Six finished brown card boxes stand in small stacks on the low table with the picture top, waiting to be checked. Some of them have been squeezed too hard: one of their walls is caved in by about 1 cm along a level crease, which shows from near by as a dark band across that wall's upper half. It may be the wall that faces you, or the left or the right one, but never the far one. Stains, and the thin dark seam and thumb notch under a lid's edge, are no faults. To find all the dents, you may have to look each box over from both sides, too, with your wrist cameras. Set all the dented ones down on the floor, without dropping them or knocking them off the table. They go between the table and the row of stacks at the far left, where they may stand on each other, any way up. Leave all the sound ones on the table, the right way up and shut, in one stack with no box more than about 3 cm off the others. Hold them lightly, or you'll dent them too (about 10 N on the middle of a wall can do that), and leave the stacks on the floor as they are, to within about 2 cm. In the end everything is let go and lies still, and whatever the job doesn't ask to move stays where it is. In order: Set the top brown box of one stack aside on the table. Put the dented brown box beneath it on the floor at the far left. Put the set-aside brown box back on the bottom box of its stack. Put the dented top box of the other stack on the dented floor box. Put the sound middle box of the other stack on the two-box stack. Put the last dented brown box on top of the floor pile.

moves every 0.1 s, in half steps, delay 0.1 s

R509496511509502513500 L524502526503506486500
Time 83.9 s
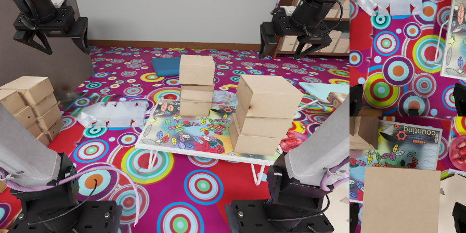C535 R568540367499588547600499503090 L433537361502588547600496504090

R520492524516504527500 L548506552506512474500
R556504529520516548500 L585514589508524454500
R578516532521522560500 L609518617509530443500
R600534524516530572500 L626520631506536432500
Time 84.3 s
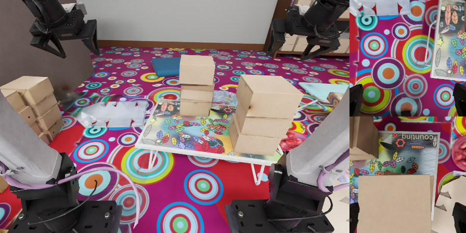C535 R576540369493585552599513493090 L439541368515588544599484497090

R609542519516532578500 L635518634504538428500
R606542505514530575500 L630514621500538432500
R597538494512528571500 L624514605495536435500
R577528490511522559500 L606508583494530445500
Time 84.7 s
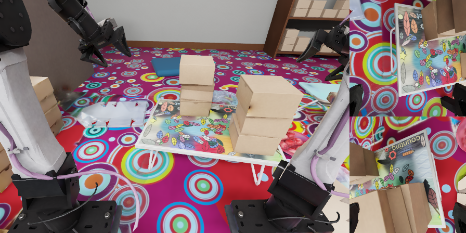C535 R598549370479578558583546469090 L457550387549581533587455483090

R563514487510518551500 L591508566494526451500
R545504488509514537500 L570504548495520465500
R537502487507510531500 L553502542496516474500
R515496493506506521500 L534496525497510482500
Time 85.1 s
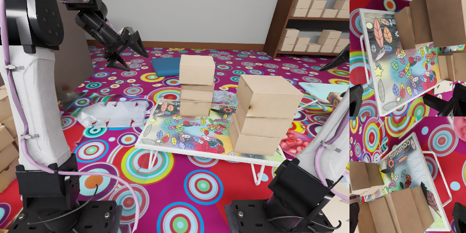C535 R612556368471572563566563459090 L469555398566572522575438476090

R498488500505500514500 L521492510499506486500
R486484503505498510500 L514488497499504490500
R486482503505498510500 L512488497499504490500
R486484503505498508500 L512488497499504492500
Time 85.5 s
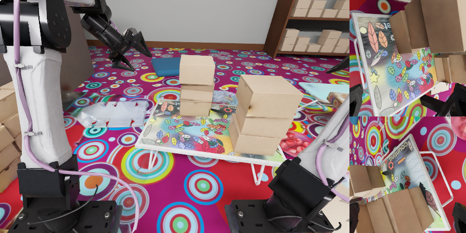C535 R615557366470571564562566457090 L471556401569570520572436476090

R486484503505498508500 L512488497501504492500
R488488503505498506500 L510492499500504494500
R492492501503498506500 L506496500
R496496502 L504498500
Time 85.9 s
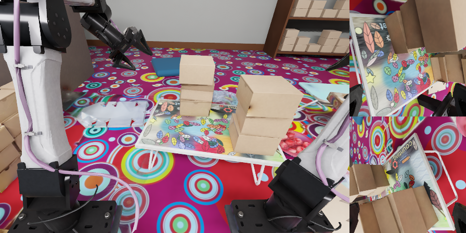C535 R614555367468568565560568458090 L472554400571568520570434475090

hold
hold
R502504500
hold
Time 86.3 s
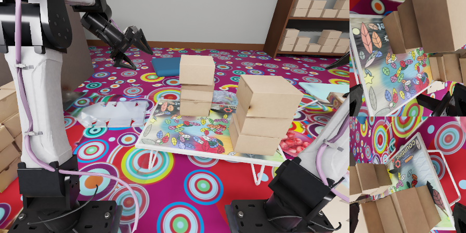C535 R613554367466567566560569459090 L473554400572567519570433474090

hold
hold
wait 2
R485490513503482484500 L508494503498498502493
R468480527508464473500 L516486503496496504493
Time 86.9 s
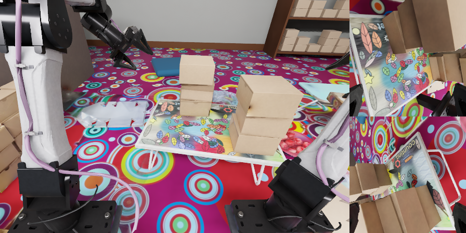C535 R613554367466567566560569460090 L473554400572567519569433474088

R436470549518438453491 L528472506498494504485
R411466563523420440491 L531464509500494506488
R386464569530404430488 L533462511501494508479
R374456572538396423492 L531462515503492510485
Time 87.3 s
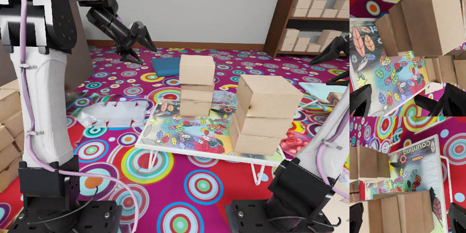C535 R602551376459568560580558489080 L479549401572567519569433472068

R370454574547390422488 L531472519503492510478
R370456574552390424492 L530478523503490510484
R371464576556388428489 L530488529503490510478
R373478580558388433493 L531492533503488510485
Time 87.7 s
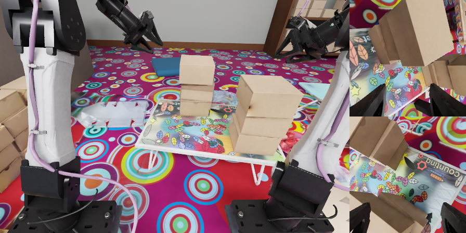C535 R579545389449571549583525550066 L486543403570568522571437469039

R379498580555392442489 L529498537503488510479
R383512579550396448493 L529500539505488510486
R398516570546408456491 L527504540505488508486
R406514565543418463494 L525506542505490508492
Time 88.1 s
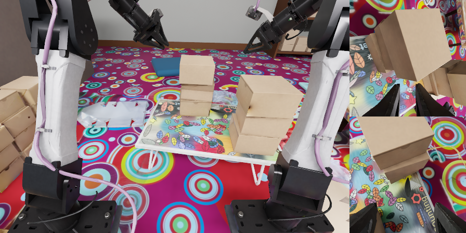C535 R557543403442572538542486590053 L493543407568570523573439469012

R431518553534438473494 L524510548507490507489
R452522546526454478500 L524514550510492505494
R481530531511478487500 L513522535506492504500
R499534518503494492500 L506524529504494502500
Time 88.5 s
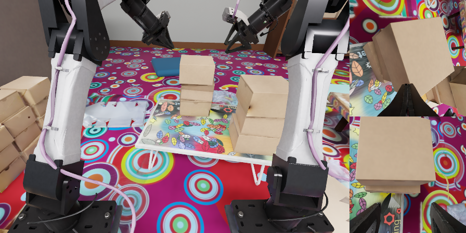C535 R544545413438572531508466594047 L499545412566571524574441468000

R506526504499502494500 L498514524506494502500
R506518502498502496500 L494510520504494502500
R506504502500502494500 L493508517504494502500
R506500502 L493506515504492502500
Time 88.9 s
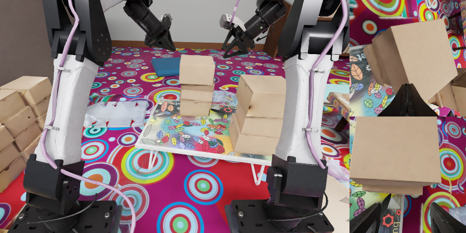C535 R544549413438573529505467594047 L500547413566571525574441468000

R506500502 L493506515504492502500
R506500504502502496500 L493504515504492502500
R504500502 L493494511506494502500
R504500500 L495490508506496500500
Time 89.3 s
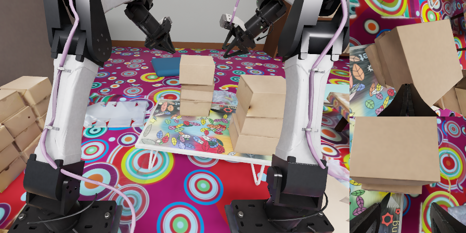C535 R544549414439574529505467594047 L500549414565571526575442469000

R502500500 L496490502
L498490498
L498486496
L500484496
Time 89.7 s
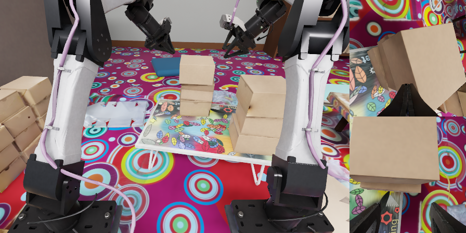C535 R545549414440574530505466594047 L499550416565571527576443470000

L498486496
L500488496
L500492496
L500496498
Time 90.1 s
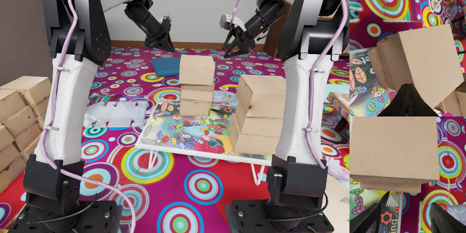C535 R545549414440574530505466594047 L499548415565571528576443469000

hold
hold
hold
R499508510506502499500 L503512508504500498500
R500520520514502499500 L508524519510502499500
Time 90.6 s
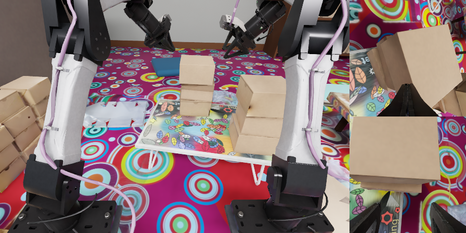C535 R545550414440574529505467594047 L499548415565571528576443469000

R496544524514502499500 L512550519508500499500
R492552527514502499500 L514566519510500497500
R480552522512502499500 L521568512506500499500
R470548518510502499500 L529560508506498499500
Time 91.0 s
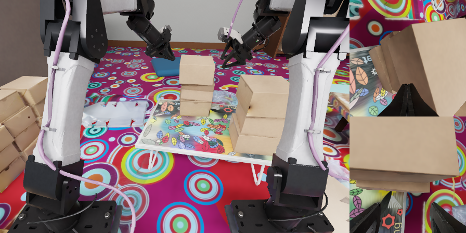C535 R544560414440574530506467594047 L500558415565571527576443470000

R467528509506500499500 L532534507506500499500
R470508504506500500500 L530522498504500500500
R481492506506500500500 L518504503
R492488503 L508500505
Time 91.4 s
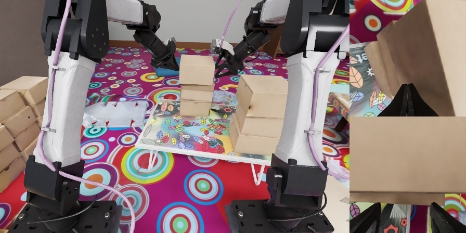C535 R539568414440574529505468595047 L504566414565572526576442469000

R498486504 L501498506
R498486504
R498486504
R498486504
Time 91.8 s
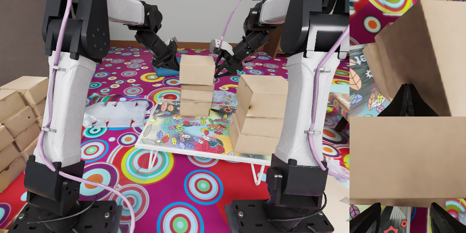C535 R539568414439574529505468594047 L505566415565571527576443469000

R498486504
R498488504
R498488502
R498490502
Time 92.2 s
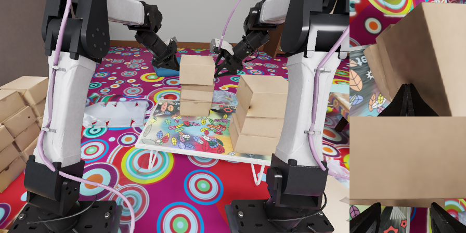C535 R539567414439574529506467594047 L505566415564571528576443469000

R500494502
R500498504
hold
hold
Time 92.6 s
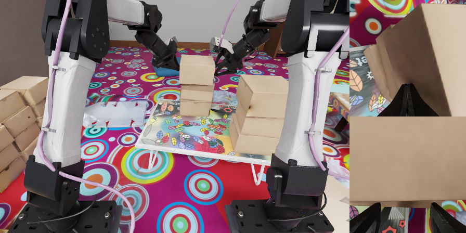C535 R539566414440574530505466594047 L505566415564571528576443469000

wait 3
R496502500 L504500500
R492500501500502500500 L510500503
R482498501500500502500 L520498500500502496500
R474494498500498504500 L528494496500506494500
